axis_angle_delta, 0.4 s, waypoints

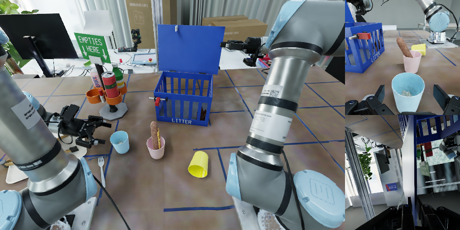R 675 -305 331, 15 99 2, -97 14 20, 13. L 344 223 107, -7 -95 -32, -100 8 0, 84. Camera -144 -25 651, 73 -3 -68, -6 -100 -2

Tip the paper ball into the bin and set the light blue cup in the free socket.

right position: 0.0 0.0 0.0; rotation: -0.34 -0.73 -0.59 0.1; gripper: 1.3
left position: -0.2 -0.6 0.0; rotation: -0.86 -0.09 -0.51 0.6
